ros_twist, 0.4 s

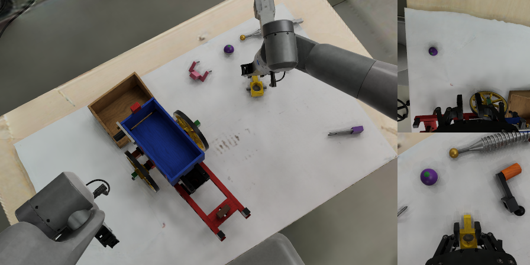R 529 -304 40, 24 -9 -97, -42 -91 -2, 24. L 361 172 197, -1 -1 -100, 98 20 -1, 20. Camera 189 64 1038, 27 -16 -95, -51 -86 0

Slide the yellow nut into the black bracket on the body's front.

right_twist: {linear: {x: 0.006, y: -0.003, z: -0.041}, angular: {x: -0.02, y: 0.01, z: -0.01}}
right_gripper: {position: 0.018}
left_twist: {linear: {x: 0.000, y: 0.000, z: 0.000}, angular: {x: 0.00, y: 0.00, z: 0.00}}
left_gripper: {position: 0.019}
